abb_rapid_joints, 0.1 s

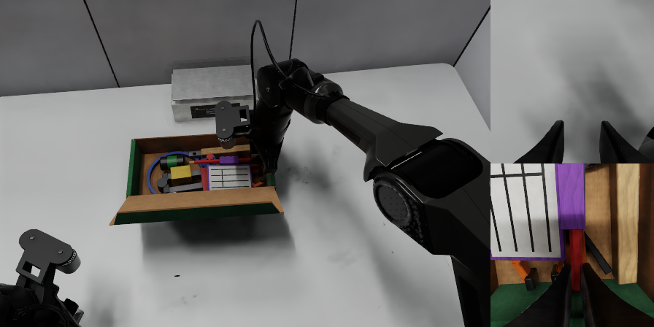R joints 24 132 -109 8 63 -67, 431 -74 49, 5 19 -98, 100 -3 4, 7. L joints -13 67 -20 -5 35 16, 171 235 72, 19 -12 -97, -51 -86 1, 24. Camera 12 -8 677, 54 -6 -84, -10 -99 0
T_ROB_R: MoveAbsJ [24.0,132.2,-108.8,7.8,62.7,-66.9], vmax, fine, tool0;
T_ROB_R: g_MoveTo 6.7;
T_ROB_L: MoveAbsJ [-13.3,66.9,-19.5,-4.8,35.1,15.8], vmax, fine, tool0;
T_ROB_L: g_MoveTo 24.4;

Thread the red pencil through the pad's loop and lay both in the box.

T_ROB_R: MoveAbsJ [24.0,133.8,-111.1,7.8,64.3,-67.1], vmax, fine, tool0;
T_ROB_R: g_MoveTo 0.0;
T_ROB_L: g_MoveTo 24.7;
